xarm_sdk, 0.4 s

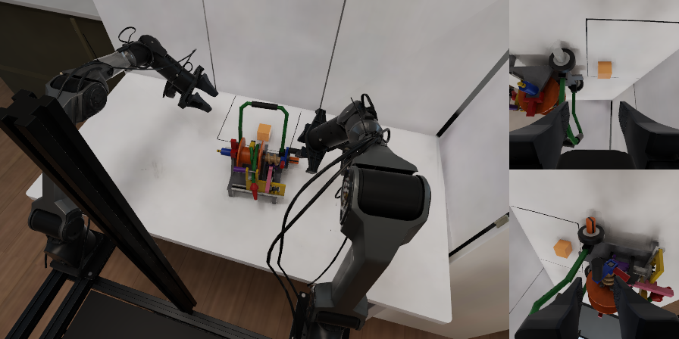R 369 -166 165, 25 47 -85, -94 -8 -32, 37. L 476 132 156, 6 -74 -67, 100 7 1, 60. Camera -159 -195 799, 55 16 -82, 29 -96 0
right.set_servo_cartesian([369.4, -166.1, 164.5, -159.3, 24.9, -76.3])
right.set_gripper_position(315)
left.set_servo_cartesian([475.7, 132.2, 156.2, 178.8, 47.9, 93.4])
left.set_gripper_position(510)

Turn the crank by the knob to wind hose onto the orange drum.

right.set_servo_cartesian([374.6, -157.3, 148.9, -159.8, 25.0, -76.6])
right.set_gripper_position(322)
left.set_gripper_position(513)
